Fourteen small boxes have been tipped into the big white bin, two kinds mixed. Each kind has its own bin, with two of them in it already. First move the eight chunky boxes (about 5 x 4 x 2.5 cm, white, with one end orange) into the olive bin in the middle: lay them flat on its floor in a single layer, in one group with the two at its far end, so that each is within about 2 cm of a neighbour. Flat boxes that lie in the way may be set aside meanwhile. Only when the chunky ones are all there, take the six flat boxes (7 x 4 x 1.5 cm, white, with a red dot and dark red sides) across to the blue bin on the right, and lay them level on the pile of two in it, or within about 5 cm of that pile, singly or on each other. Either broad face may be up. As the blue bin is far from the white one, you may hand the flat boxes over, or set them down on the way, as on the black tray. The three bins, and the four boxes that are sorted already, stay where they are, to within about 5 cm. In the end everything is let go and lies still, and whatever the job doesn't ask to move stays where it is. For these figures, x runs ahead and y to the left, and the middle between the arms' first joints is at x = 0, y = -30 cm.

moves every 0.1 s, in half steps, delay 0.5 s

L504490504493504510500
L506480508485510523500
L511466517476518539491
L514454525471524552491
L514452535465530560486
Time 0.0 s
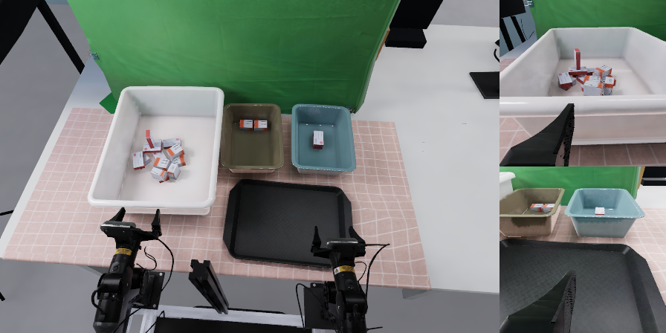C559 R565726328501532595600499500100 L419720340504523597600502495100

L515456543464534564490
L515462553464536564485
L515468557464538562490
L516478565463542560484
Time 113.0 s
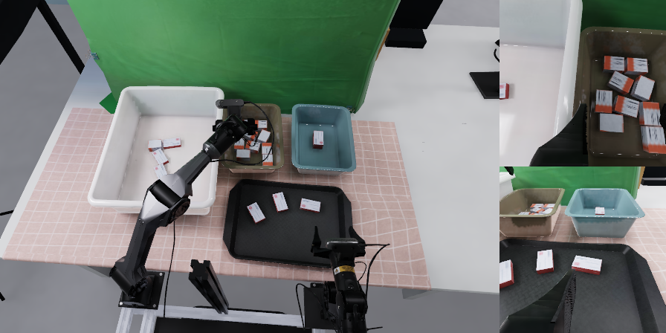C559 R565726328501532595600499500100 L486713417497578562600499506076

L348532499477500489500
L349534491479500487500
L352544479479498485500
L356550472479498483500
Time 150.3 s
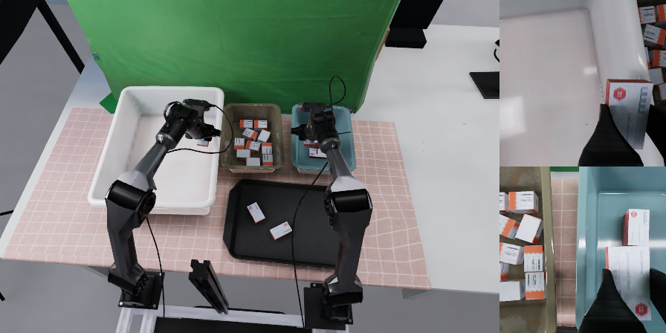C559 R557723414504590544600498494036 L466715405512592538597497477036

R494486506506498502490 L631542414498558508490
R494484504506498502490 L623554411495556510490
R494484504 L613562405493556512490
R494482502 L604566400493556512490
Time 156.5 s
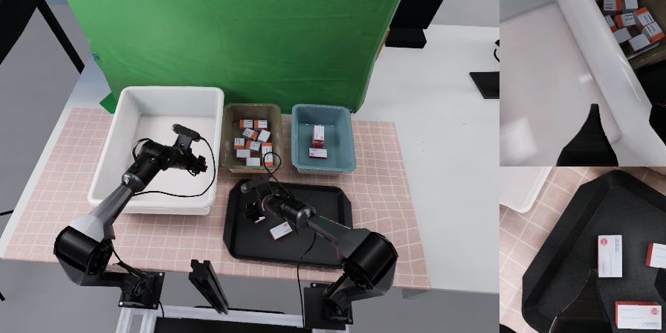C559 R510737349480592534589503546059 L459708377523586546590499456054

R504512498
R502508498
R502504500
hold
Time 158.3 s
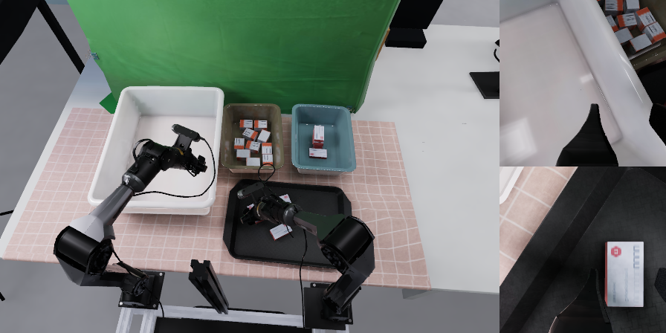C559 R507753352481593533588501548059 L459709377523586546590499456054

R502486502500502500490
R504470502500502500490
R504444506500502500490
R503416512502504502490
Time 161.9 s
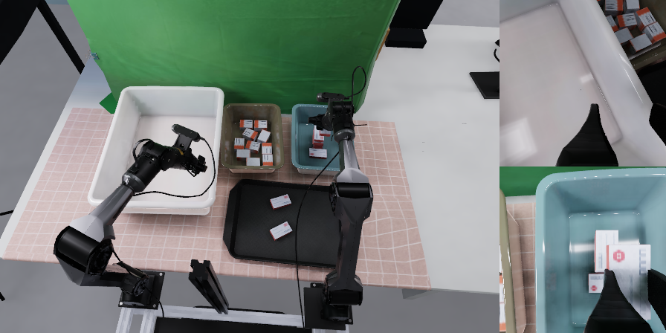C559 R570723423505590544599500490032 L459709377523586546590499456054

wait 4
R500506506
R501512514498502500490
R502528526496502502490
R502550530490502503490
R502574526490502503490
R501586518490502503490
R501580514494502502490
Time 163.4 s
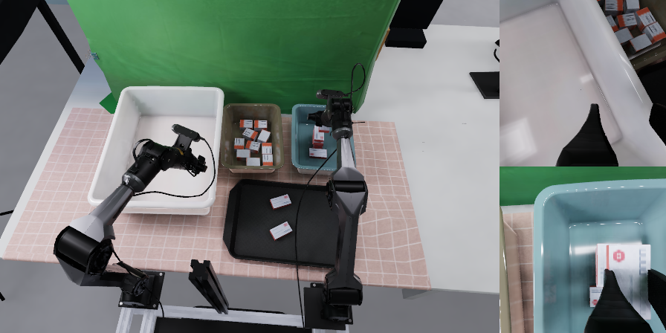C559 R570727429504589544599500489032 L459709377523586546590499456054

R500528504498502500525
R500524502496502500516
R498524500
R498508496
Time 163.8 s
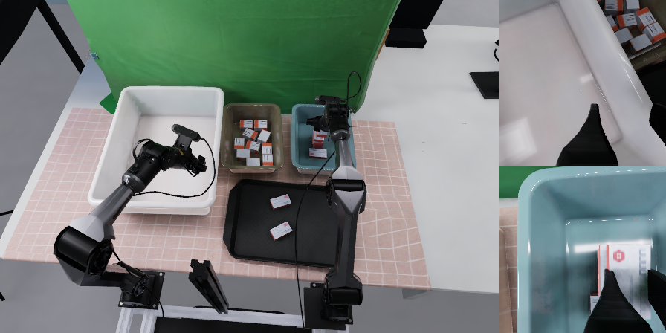C559 R571735431504590544599501489032 L459709377523586546590499456054

R497492490
R487470479494498500506
R474454469494496500506
R439454447490490501519
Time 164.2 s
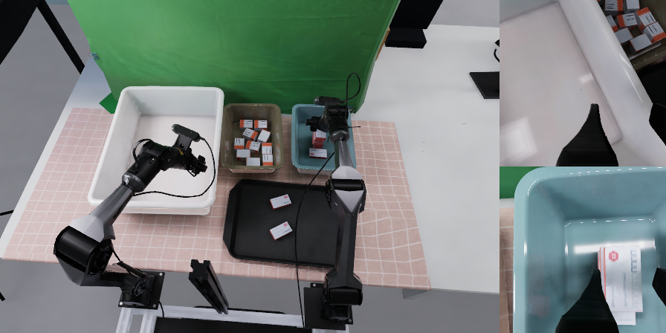C559 R571737432504590544599501489055 L459709377523586546590499456054

R408464429488484501517
R382486403482476501522
R377500387480474499515
R387504376482474499507
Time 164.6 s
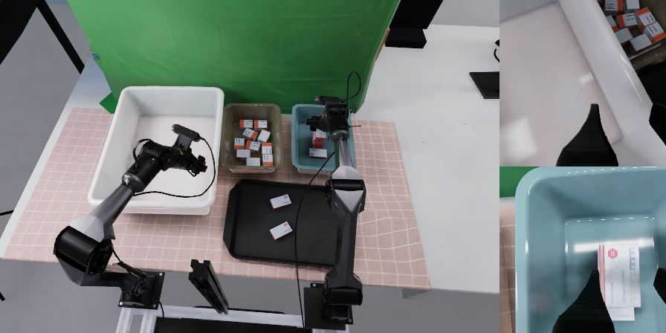C559 R571735430504590542599501489059 L459709377523586546590499456054

R396504372484474499500
R412508363484476499500
R423512356484476497500
R439518349484476497500
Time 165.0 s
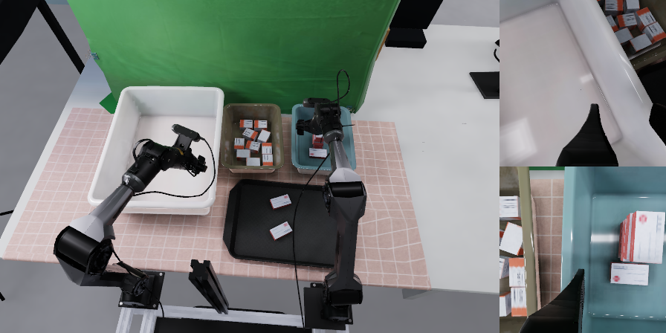C559 R557729418500593536600500499086 L459709377523586546590499456054

R449522347484476495500
R463528354486478495500
R474530365486480495500
R485540413492488496500
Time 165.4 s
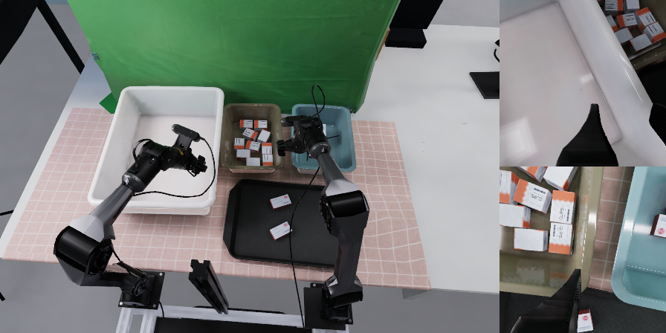C559 R540729395496597525599500514089 L459709377523586546590499456054

R491550456496494498500
R495538486
R498522494
R500512496
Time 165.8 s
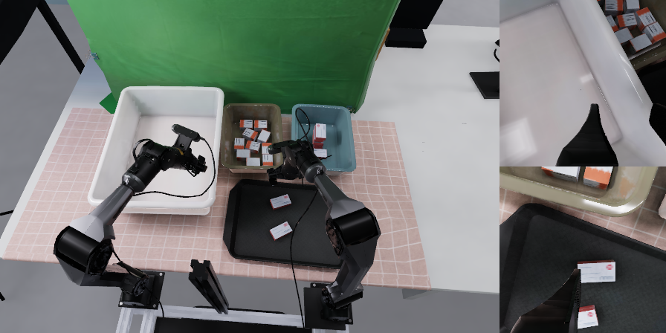C559 R532732370496599516596500528089 L459709377523586546590499456054

R500510494
R500510494
R502510494
R502510496
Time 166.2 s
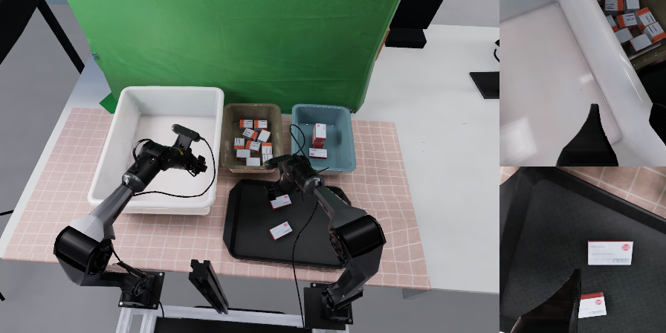C559 R530737363495599514595500531089 L459709377523586546590499456054

R500506498
R500504500
R500504500
hold
hold
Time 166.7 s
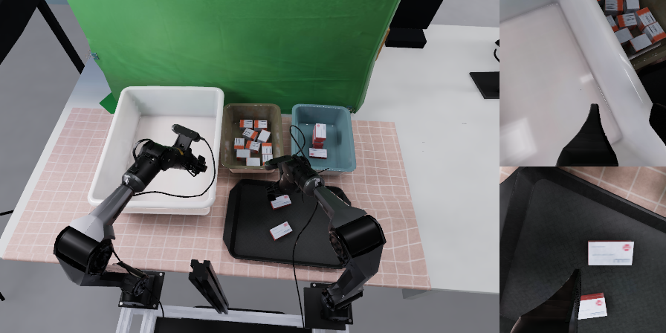C559 R531738362495599513595500531089 L459709377523586546590499456054

hold
hold
hold
R498518504
R496538506
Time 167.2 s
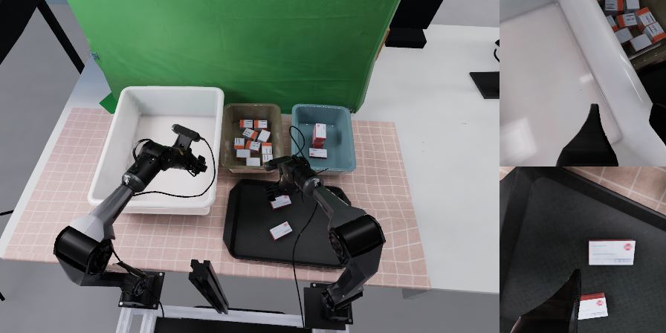C559 R530738362496599513595500531089 L459709377523586546590499456054

R496562508
R496576508
R498572508
R498562506
R498546504
R498534504
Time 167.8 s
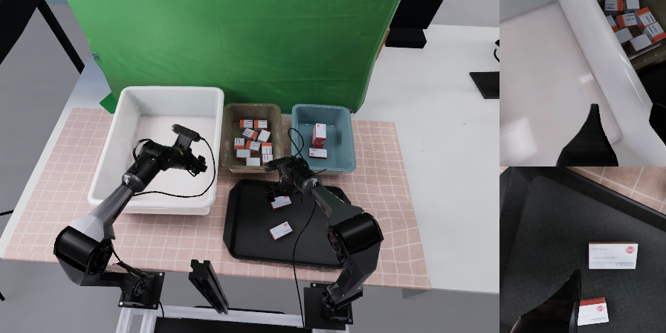C559 R530742363496599513595500531089 L459709377523586546590499456054

R500518502502500500462
R500510502500500500462
R500504500500500500476
R500502500500500500486
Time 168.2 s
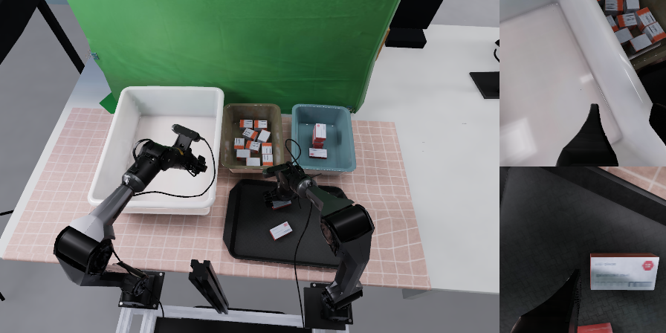C559 R530755363496599512595500531089 L459709377523586546590499456054

R502488500500500500486
R502474498500500500485
R502448500
R502420504
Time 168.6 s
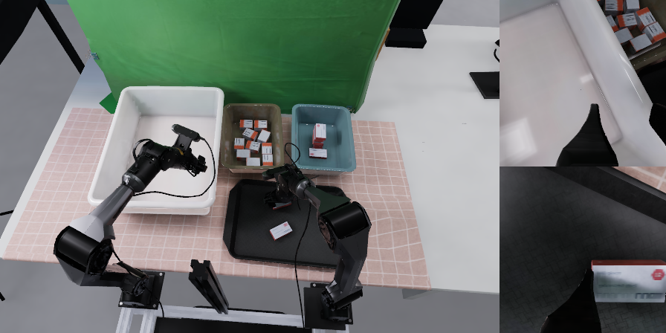C559 R530757364496599513595500531067 L459709377523586546590499456054

R506396528504506502490
R511384549506510504490
R529384576508516504490
R542386594510520503490
R560410609510522503490
R573436614508524504490
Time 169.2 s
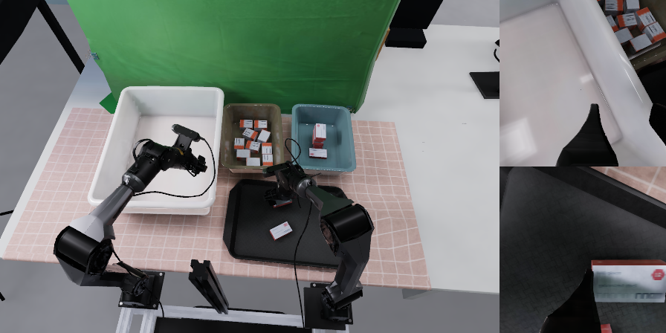C559 R530751364496599513595500531067 L459709377523586546590499456054

R589460615508526504490
R597468611510526503490
R606474602512526503490
R614476595512526503490
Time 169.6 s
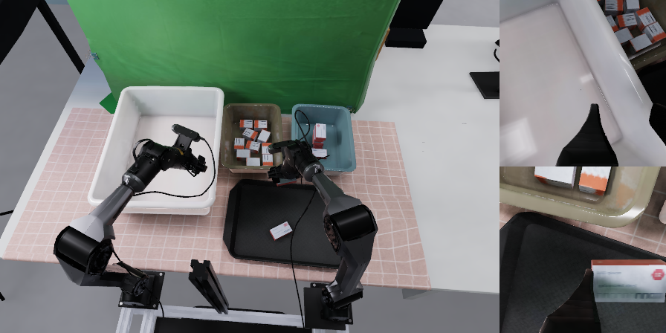C559 R534733378496598519598500522067 L459709377523586546590499456054

R611484580510524503490
R606490564508520502490
R568510538502512502490
R533526520498506502490
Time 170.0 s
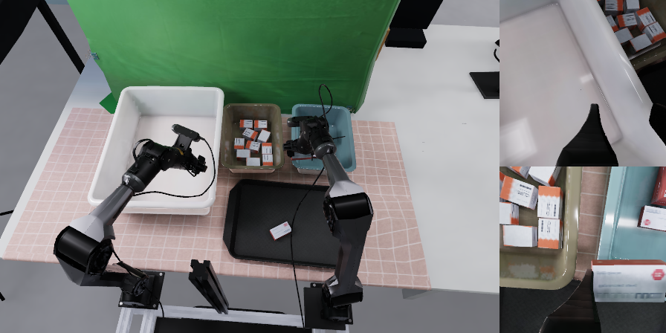C559 R548727399499597526600499507067 L459709377523586546590499456054

R508518506
R498502504
R496490504
R496486504
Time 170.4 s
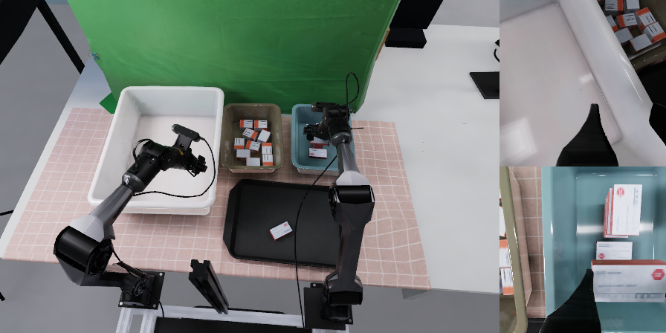C559 R567727412503595531600499492067 L459709377523586546590499456054

R496486504
R496486504
R498488502
R500490502
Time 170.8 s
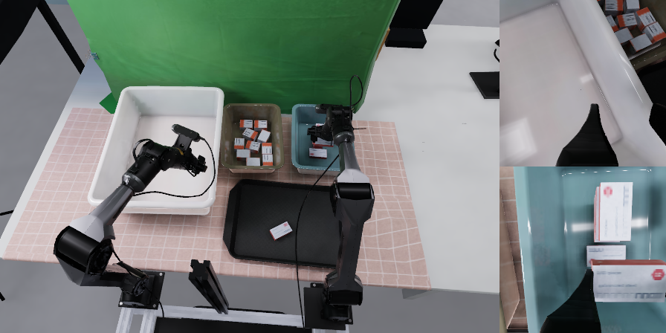C559 R570731413504596529599499490067 L459709377523586546590499456054

R500492500
R502492500
R502494500
R502494500
R502494498
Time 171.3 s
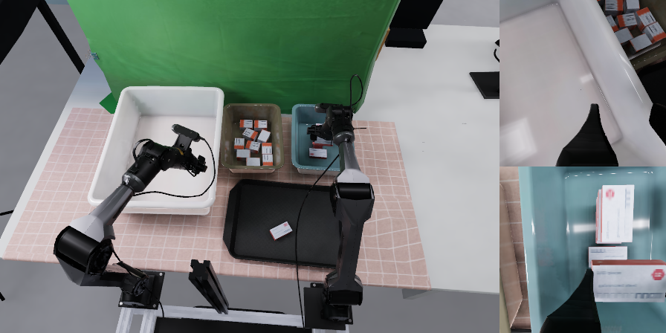C559 R569731414503596530600500491067 L459709377523586546590499456054

R502496498
hold
hold
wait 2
R500524500494500500490
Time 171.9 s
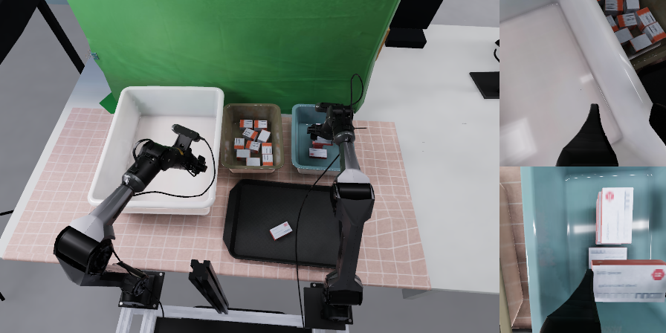C559 R569730414503595530600500491067 L459709377523586546590499456054

R498548502488500501490
R498578504484498499490
R498604506482498499490
R498602506486498499490
R499590510494500500490
R499568510
R499554510
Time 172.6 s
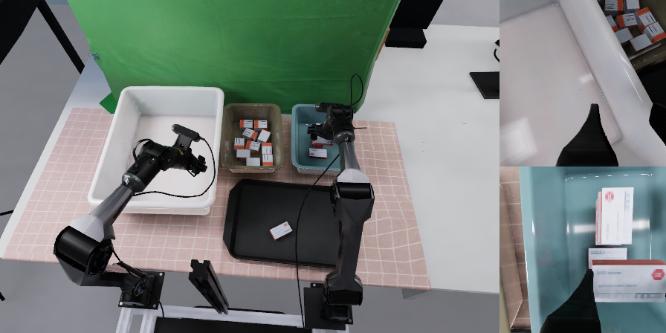C559 R569732415503596529600500491067 L459709377523586546590499456054

R496538506
R496526504
R498522502498500500521
R496520500498500500520
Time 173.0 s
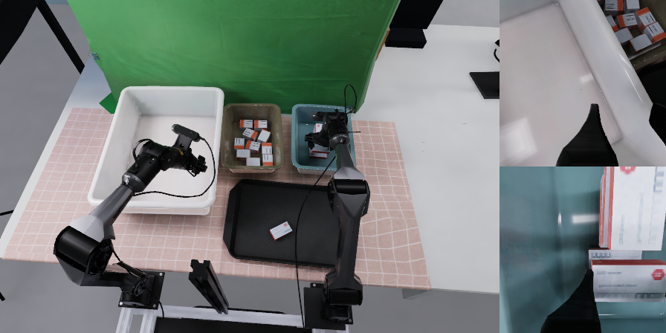C559 R570746415503597522600499491067 L459709377523586546590499456054

R496520500498500500514
R498520500
R498502496
R498480494
